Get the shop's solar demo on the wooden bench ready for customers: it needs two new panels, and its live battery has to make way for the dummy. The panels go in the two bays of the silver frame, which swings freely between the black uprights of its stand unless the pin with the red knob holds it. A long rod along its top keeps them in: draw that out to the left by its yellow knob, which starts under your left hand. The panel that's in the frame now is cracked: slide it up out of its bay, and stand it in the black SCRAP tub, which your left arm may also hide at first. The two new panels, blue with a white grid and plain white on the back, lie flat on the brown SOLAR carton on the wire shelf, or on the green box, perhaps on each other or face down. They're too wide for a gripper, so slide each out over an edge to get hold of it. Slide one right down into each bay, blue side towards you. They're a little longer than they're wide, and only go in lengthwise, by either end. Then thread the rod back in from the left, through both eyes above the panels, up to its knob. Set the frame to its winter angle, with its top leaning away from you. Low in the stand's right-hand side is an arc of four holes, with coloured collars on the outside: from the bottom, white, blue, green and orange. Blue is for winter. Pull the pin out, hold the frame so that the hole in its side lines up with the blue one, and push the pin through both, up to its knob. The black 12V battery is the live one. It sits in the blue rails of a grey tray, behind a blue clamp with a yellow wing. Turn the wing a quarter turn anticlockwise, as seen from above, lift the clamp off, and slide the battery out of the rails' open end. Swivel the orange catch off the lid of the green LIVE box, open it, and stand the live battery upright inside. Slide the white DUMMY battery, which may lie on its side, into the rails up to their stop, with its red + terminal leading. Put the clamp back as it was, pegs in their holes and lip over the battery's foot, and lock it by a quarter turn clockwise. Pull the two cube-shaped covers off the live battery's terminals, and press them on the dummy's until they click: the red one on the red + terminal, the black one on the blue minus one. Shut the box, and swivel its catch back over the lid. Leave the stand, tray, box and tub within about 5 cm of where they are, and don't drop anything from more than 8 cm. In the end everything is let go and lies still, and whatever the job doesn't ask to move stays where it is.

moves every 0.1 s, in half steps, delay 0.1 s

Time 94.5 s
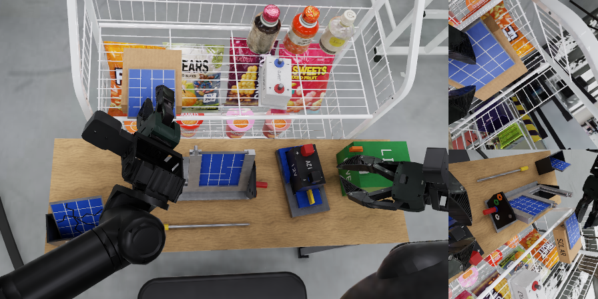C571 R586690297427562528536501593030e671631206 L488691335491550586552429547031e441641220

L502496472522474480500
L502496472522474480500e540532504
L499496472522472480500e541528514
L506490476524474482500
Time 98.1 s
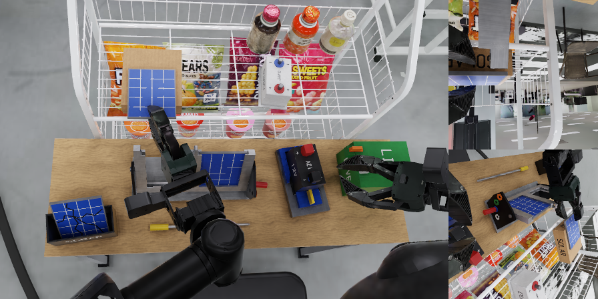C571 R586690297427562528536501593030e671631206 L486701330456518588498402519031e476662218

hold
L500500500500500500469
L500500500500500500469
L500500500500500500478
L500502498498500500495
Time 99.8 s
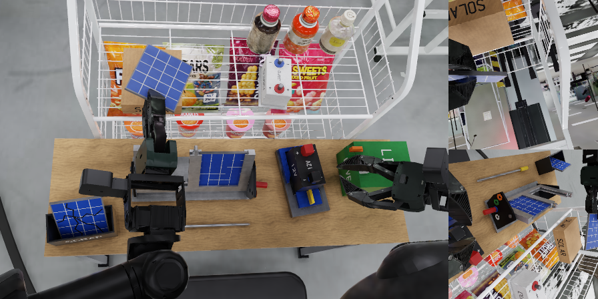C571 R586690297427562528536501593030e671631206 L487678330491515598529406517006e443643218

L514490497500536520495e441424513
L510490497498536520495e444420515
L512488497498536520495
L512488497500534518495
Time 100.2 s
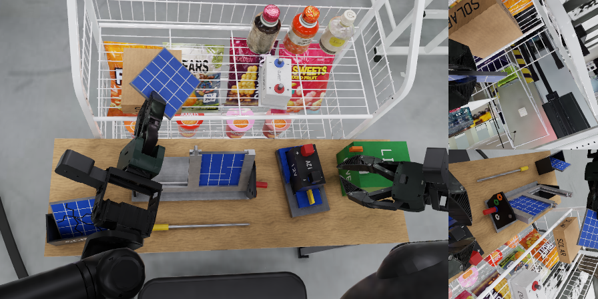C571 R586690297427562528536501593030e671631206 L489678329513518598546412510006e431628218

L510492497500534520495
L508494497498534520495
L506492497500534520495
L506490499500534520495
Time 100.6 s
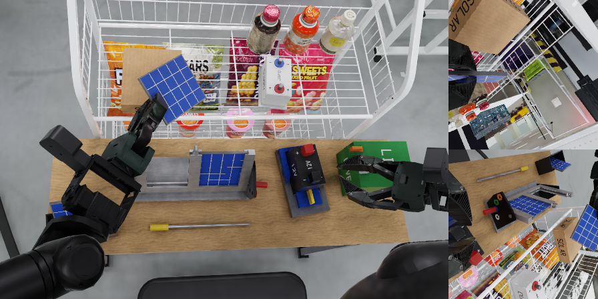C571 R586690297427562528536501593030e671631206 L492677327535523591559419498006e425616216

L504490500500534520495
L504488502500534520495
L500490504501520512495
L497490506504504504495
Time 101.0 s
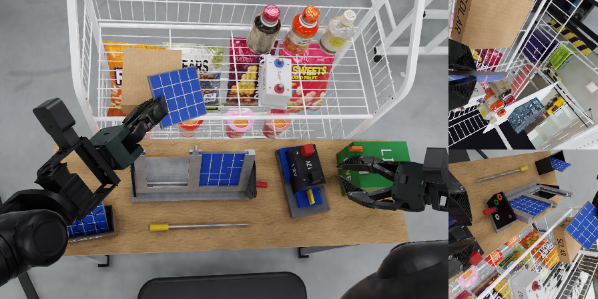C571 R586690297427562528536501593030e671631206 L493677326551529581566426485006e422608216

L504498500
L504498498
L504500496
L504500496
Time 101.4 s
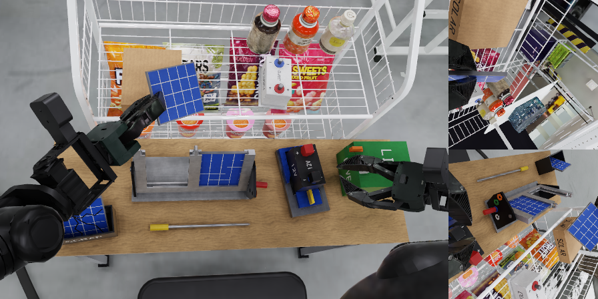C571 R586690297427562528536501593030e671631206 L492675328551529581567428483006e422608216

L504500498
hold
L504498496499516508495
L507498495496530518495
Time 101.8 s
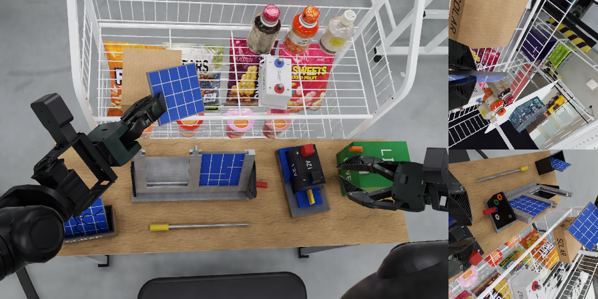C571 R586690297427562528536501593030e671631206 L494676326554530579567428482006e422607216

L493490505500532522495
L497486508502532520495
L497490506500530520495
L499490506500532520495
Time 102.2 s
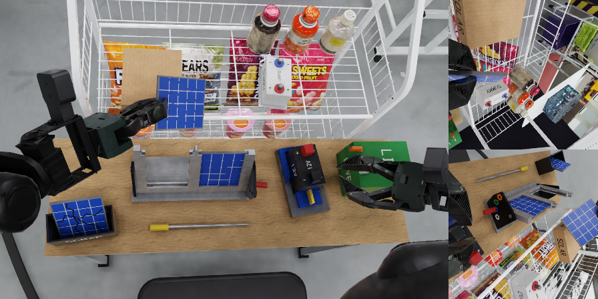C571 R586690297427562528536501593030e671631206 L495676325565539565570437468006e422604217

L501488506500532520495
L499488508500530520495
L499488506500532518495
L501488506498532518495
